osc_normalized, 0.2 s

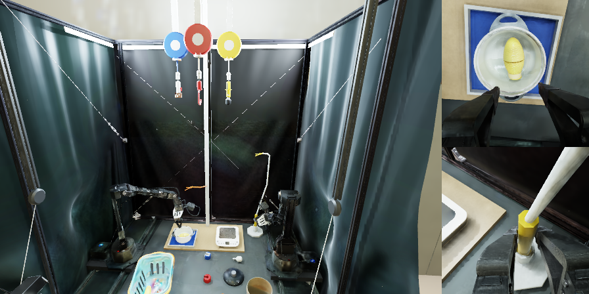R 317 -337 110, 68 59 -44, 65 -76 -1, 18. L 190 174 134, 3 -16 -99, -98 -17 0, 46. Camera -999 -168 1026, 96 6 -28, 6 -100 1

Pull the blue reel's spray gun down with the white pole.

[0.000, 0.000, 0.000, 0.000, 0.000, 0.000, 1.00, -0.004, -0.013, 0.008, -0.014, -0.001, -0.001, -0.51]
